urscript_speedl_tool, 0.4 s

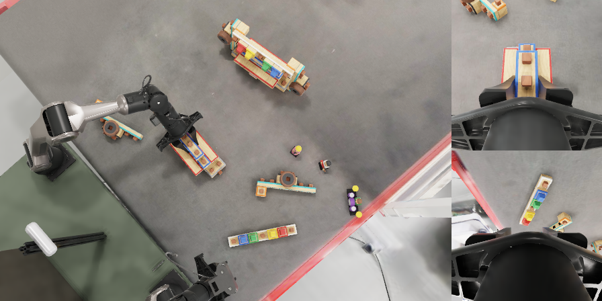R 4 1286 -161, 48 83 29, -49 -2 87, 43. L -109 1386 214, 41 77 -49, -76 0 -65, 31. Camera 1498, 0 99 14, 100 0 0

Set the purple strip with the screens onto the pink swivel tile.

speedl(in_tool([0.000, 0.000, 0.000, 0.00, 0.00, 0.00]), a=5) # right
rq_move(123) # right
speedl(in_tool([0.043, -0.011, -0.029, 0.06, 0.12, 0.03]), a=5) # left
rq_move(203) # left
